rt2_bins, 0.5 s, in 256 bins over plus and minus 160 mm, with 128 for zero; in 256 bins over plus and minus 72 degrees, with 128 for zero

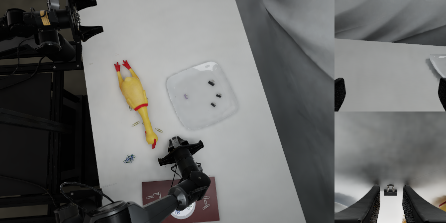R 355 -138 16, -11 62 -78, -98 -18 0, 24. L 182 309 196, 98 5 -18, 6 -100 5, 100. Camera 319 -160 757, 4 19 -98, 98 -21 0

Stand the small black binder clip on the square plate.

0 128 129 138 126 122 132 255 128 128 128 128 128 128 0
